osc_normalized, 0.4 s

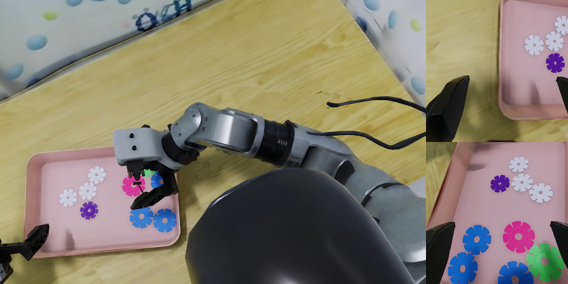R 247 124 72, -5 79 -62, 96 -13 -25, 82. L 240 315 72, 50 -31 -81, -29 -94 18, 82. Camera 87 48 713, 25 -11 -96, -39 -92 0

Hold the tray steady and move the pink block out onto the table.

[0.042, -0.022, -0.104, -0.304, -0.216, 0.123, -1.00, 0.000, 0.000, 0.000, 0.000, 0.000, 0.000, -1.00]
